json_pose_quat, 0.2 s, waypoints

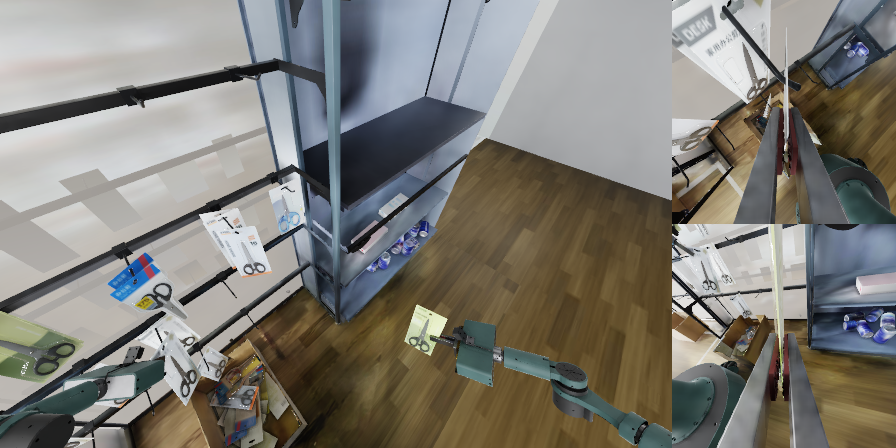R 516 -288 667, 41 78 -46, 82 -54 -20, 2. L 446 465 707, 52 -6 -85, 7 -99 11, 2. Base. Camera 303 0 1383, 68 0 -73, 0 -100 0
{"right": {"position": [0.516, -0.288, 0.667], "rotation": [0.316, -0.777, -0.358, -0.410], "gripper": 0.002}, "left": {"position": [0.446, 0.465, 0.707], "rotation": [0.045, 0.961, 0.048, 0.270], "gripper": 0.002}, "base": [0.000, 0.000, 0.000]}

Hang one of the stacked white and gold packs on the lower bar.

{"right": {"rotation": [0.317, -0.777, -0.357, -0.410], "gripper": 0.000}, "left": {"position": [0.442, 0.458, 0.713], "rotation": [0.048, 0.960, 0.047, 0.271], "gripper": 0.000}}
